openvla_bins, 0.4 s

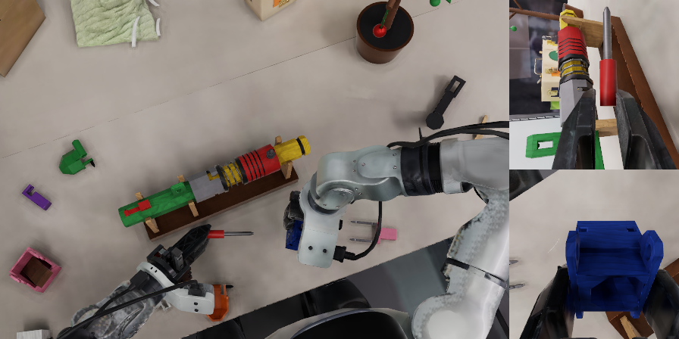R 75 87 876, -21 46 86, -97 -23 -12, 40. L -74 100 865, 62 -60 51, -4 62 78, 12. Camera 940, 0 -30 -96

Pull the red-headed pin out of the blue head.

129 136 129 87 125 151 0 116 136 133 81 143 102 0
